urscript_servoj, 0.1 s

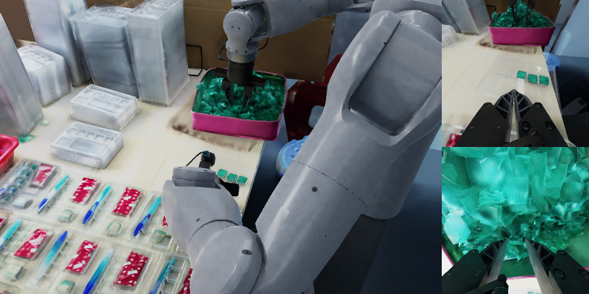R joints -41 -37 20 -92 164 -32 -75, 395 -237 57, 0 1 -100, -100 -9 0, 31. L joints 71 -38 -27 -100 -29 13 -22, 326 37 20, 26 -72 -64, -94 -34 0, 0. Camera -28 677 759, 35 -68 -65, -88 -47 2
servoj([-0.7147, -0.6484, 0.3504, -1.6114, 2.8634, -0.5563, -1.3067]) # right
rq_move(155) # right
servoj([1.2471, -0.6573, -0.4798, -1.7406, -0.4992, 0.2193, -0.3771]) # left
rq_move(255) # left

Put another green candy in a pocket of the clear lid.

servoj([-0.7178, -0.6528, 0.3470, -1.6049, 2.8601, -0.5499, -1.3018]) # right
